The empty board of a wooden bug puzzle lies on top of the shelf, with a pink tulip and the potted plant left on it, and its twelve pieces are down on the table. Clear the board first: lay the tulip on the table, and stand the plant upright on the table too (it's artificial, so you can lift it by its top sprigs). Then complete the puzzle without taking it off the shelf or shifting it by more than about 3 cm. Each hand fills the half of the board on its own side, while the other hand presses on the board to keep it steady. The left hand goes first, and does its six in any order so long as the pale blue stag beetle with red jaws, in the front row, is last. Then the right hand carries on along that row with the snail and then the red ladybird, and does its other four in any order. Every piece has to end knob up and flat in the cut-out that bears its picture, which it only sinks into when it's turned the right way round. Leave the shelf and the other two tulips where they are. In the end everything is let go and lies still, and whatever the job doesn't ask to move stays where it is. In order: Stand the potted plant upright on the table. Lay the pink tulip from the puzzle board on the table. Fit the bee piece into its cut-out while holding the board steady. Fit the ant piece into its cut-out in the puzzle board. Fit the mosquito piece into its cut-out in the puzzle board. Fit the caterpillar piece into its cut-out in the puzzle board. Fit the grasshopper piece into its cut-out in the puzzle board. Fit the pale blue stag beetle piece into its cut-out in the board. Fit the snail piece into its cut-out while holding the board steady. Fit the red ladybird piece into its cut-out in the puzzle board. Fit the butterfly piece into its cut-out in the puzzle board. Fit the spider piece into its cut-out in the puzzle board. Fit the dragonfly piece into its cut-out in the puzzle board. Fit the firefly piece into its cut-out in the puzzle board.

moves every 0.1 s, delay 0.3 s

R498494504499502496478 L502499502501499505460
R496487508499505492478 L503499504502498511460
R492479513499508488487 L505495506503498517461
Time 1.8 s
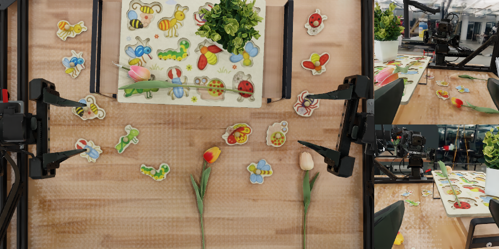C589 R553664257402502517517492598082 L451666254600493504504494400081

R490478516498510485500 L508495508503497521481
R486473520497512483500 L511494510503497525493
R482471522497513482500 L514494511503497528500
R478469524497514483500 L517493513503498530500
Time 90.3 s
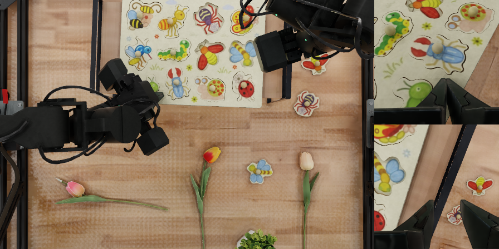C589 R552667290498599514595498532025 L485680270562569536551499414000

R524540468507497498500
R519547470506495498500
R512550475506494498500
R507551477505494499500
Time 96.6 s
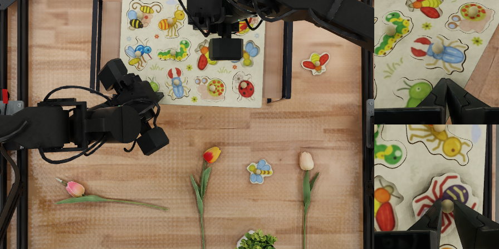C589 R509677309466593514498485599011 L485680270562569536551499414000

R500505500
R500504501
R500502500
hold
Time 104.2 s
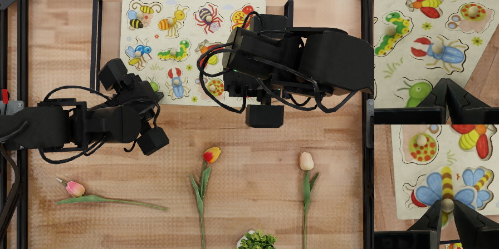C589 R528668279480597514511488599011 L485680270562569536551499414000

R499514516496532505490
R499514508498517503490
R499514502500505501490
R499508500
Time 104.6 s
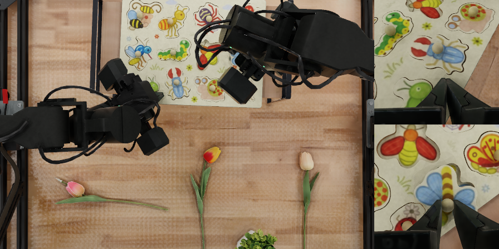C589 R528672289483597519566497575011 L485680270562569536551499414000

hold
R500497500
hold
hold
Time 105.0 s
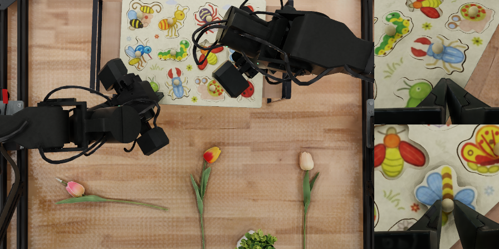C589 R528677290484597520573497569011 L485680270562569536551499414000

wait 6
R501501500
R502501500
R502501500
R501502500
R500504500
R500505500
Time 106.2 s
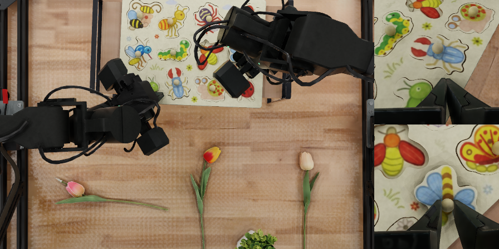C589 R528677290484597521573498569011 L485680270562569536551499414000

R500504500
R500504500
R500503500
hold
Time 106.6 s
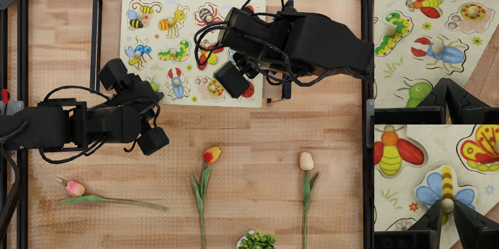C589 R528678290484597521573498569011 L485680270562569536551499414000

hold
hold
hold
R500499501500500500516
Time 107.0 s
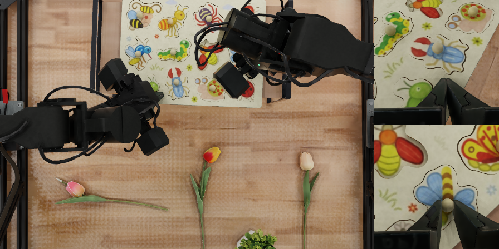C589 R528679290484597521573498569011 L485680270562569536551499414000

R500499500500500500516
R500494500500500500513
R500490500
R506485502498512503500
R512481503495524506500
R520479504493536509500
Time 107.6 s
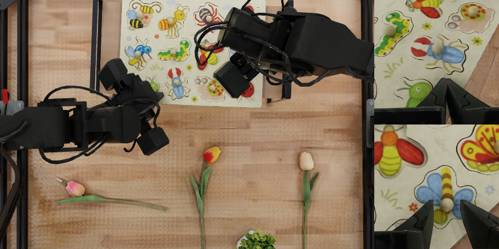C589 R528677290484596521573498569025 L485680270562569536551499414000

R524480504492540510500
R528484505490544509500
R531487506489546509500
R534494505489547508500
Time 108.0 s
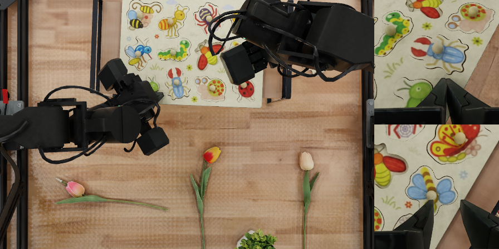C589 R534670292483596521592508538025 L485680270562569536551499414000

R535500505489548506500
R535508505489548504500
R534513505489548503500
R533521504488548502500
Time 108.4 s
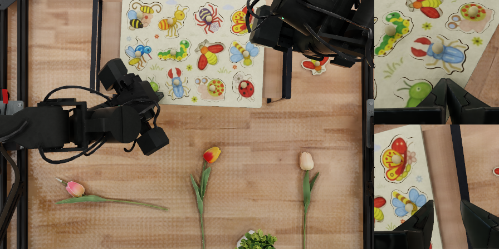C589 R547666294485597518594519473025 L485680270562569536551499414000

R531526503487548501500
R529531502487548499500
R527534501487548498500
R524537500488548497500
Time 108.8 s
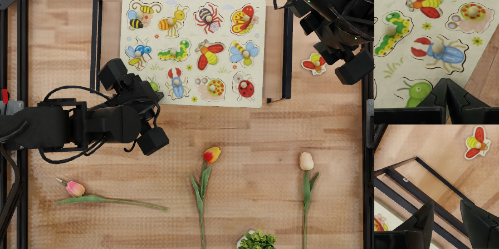C589 R561672296493599510555512417025 L485680270562569536551499414000

R521539500488548497500
R517539499489547497500
R516537499489545497500
R512534498491539497500
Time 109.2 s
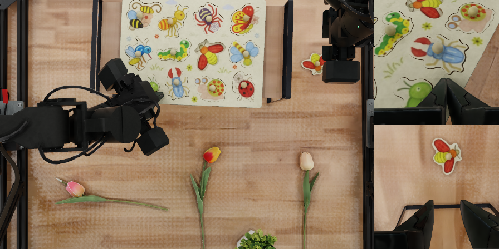C589 R572686297499600496491496401025 L485680270562569536551499414000

R510531498492534497500
R504525497496518498500
R501519497499506499500
R499510498
